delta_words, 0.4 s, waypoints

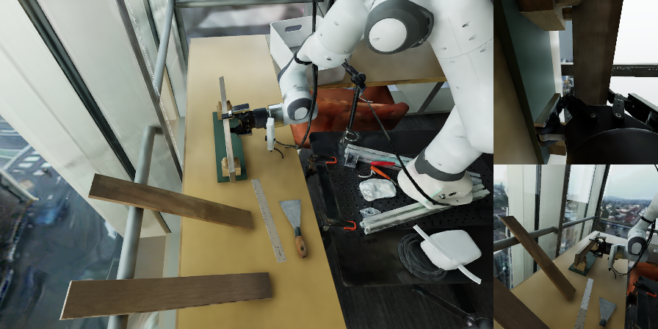R -83 710 716, -99 9 -14, -9 -100 -1, 73. Camera 827, 0 80 60, 100 0 0

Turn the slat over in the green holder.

R right 2 up 41 tipleft 2 close 40
